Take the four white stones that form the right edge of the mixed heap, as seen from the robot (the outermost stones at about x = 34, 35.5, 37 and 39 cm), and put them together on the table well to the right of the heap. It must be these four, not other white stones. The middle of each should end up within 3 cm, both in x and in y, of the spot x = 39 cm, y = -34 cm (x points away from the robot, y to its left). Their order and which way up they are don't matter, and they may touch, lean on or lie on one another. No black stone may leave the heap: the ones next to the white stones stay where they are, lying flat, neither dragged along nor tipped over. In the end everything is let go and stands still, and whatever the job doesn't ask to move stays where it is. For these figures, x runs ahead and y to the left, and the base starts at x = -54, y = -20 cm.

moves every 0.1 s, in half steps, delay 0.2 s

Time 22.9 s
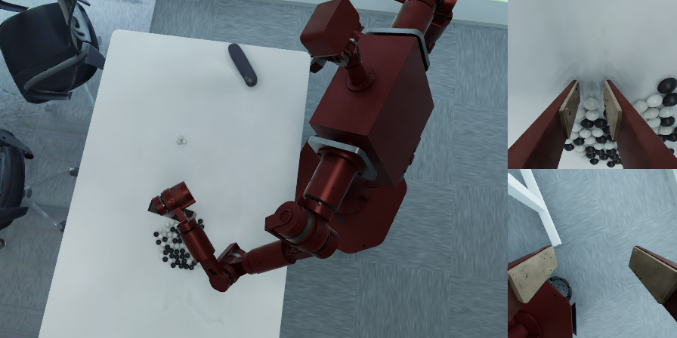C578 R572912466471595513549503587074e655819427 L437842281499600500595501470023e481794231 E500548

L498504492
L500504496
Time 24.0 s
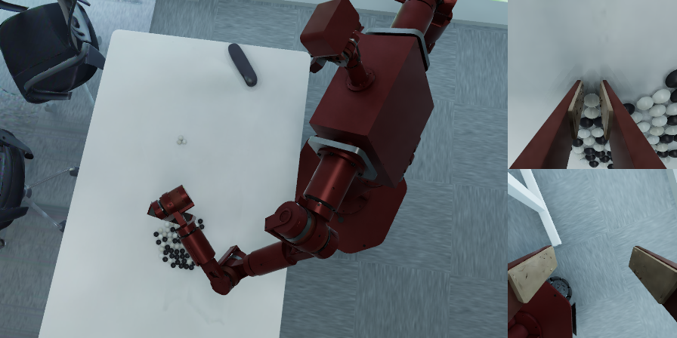C578 R572912466471595513549503587074e655819427 L437842279500600500595500470015e482794229 E500548

L507468521
L503480514
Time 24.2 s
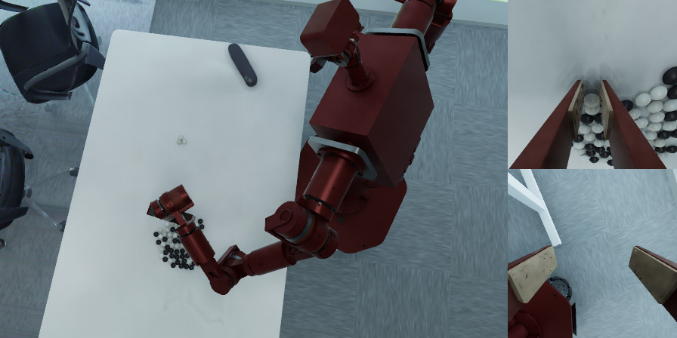C578 R572912466471595513549503587074e655819427 L437841280499600500595501470015e481793230 E500548

L500494504
hold
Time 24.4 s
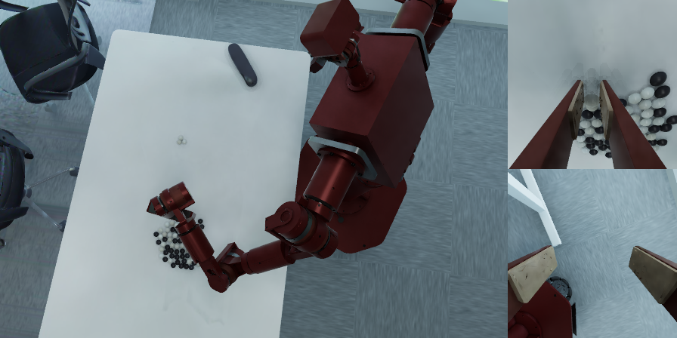C578 R572912466471595513549503587074e655819427 L437837282499600500595501470015e480793231 E500548

hold
L501500522
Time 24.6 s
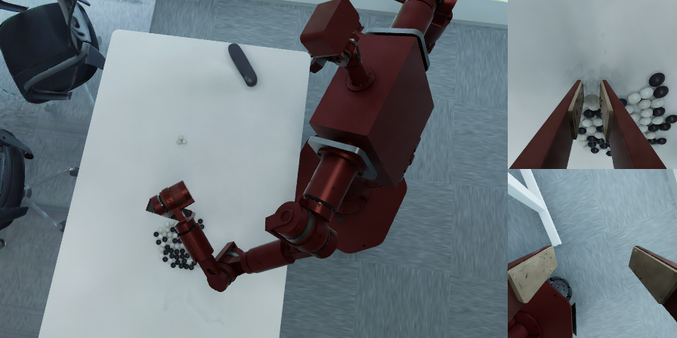C578 R572912466471595513549503587074e655819427 L437837282499600500595501470015e479793232 E500548

L503500544500504500500
L505498579500510500500
L506496606500512500500
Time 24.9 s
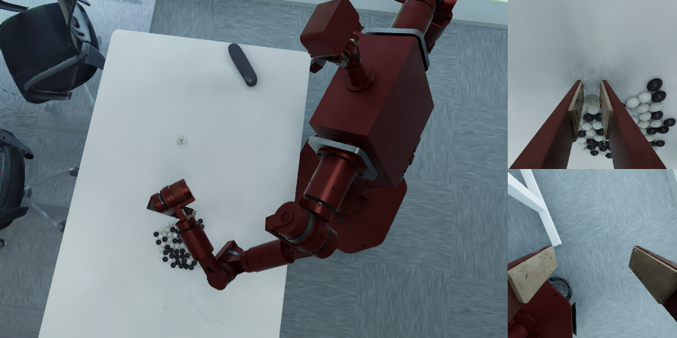C578 R572912466471595513549503587074e655819427 L438837286500600500595500469015e478793236 E500548

L506496620501514502500
L506496624500514500500
